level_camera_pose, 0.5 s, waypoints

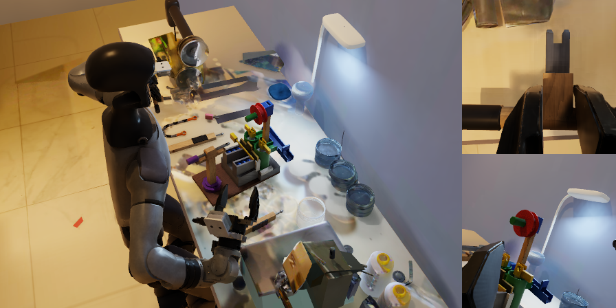R 22 811 614, 20 -40 89, 87 -34 -35, 69. L -237 988 1132, 38 92 9, 28 -2 -96, 18. Camera 1028, 0 75 67, 100 0 0
R505703403520460589587466465069 L441747533538592509528498404018

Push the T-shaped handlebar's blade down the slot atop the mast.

R505703403520460589587466465070 L473737512563576484477498403000
